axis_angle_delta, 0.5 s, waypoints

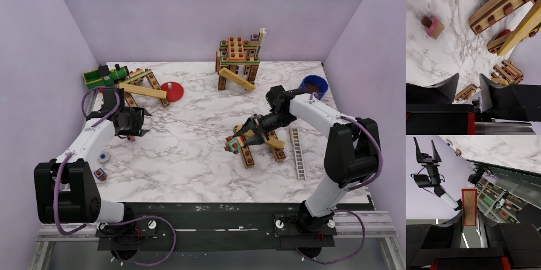R 236 -73 191, -27 88 -40, -71 -46 -53, 31. L 355 259 107, 52 -11 -84, 84 -11 53, 52. Camera -107 49 848, 48 -1 -88, -1 -100 0

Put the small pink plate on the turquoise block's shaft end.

right position: 0.0 0.0 0.0; gripper: 0.0
left position: -1.9 8.7 -2.0; rotation: -0.37 0.66 0.66 35.0; gripper: 5.0
